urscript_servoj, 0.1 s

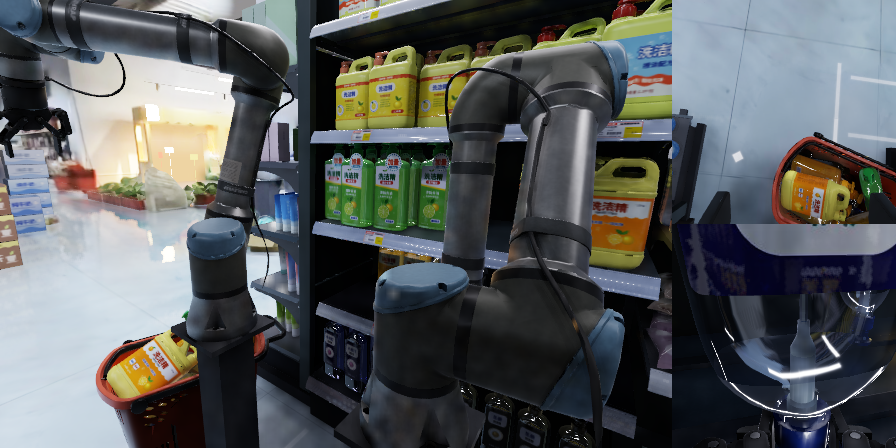R joints -84 -130 -146 -70 -98 2, 520 -274 216, 95 25 21, -25 97 -1, 35. L joints 50 -75 -100 -85 73 41, -184 667 530, 7 36 -93, 99 10 12, 88. Camera -396 -396 538, 77 60 -21, 61 -79 0
servoj([-1.4659, -2.2762, -2.5473, -1.2168, -1.7056, 0.0307]) # right
rq_move(153) # right
servoj([0.8733, -1.3070, -1.7477, -1.4810, 1.2736, 0.7150]) # left
rq_move(0) # left

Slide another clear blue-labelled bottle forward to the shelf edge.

servoj([-1.4653, -2.2757, -2.5481, -1.2171, -1.7042, 0.0307]) # right
rq_move(254) # right
